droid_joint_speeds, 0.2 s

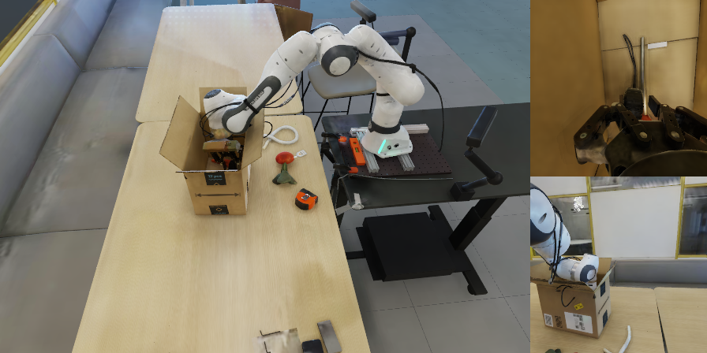R joints 8 48 -4 -88 18 128 94, 666 96 61, -13 19 -97, 97 -17 -16, 50. Camera 578 1097 1104, -4 -67 -74, -100 6 0

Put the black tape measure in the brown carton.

[0.02, -0.01, -0.02, -0.03, 0.03, 0.04, -0.03, 0.39]
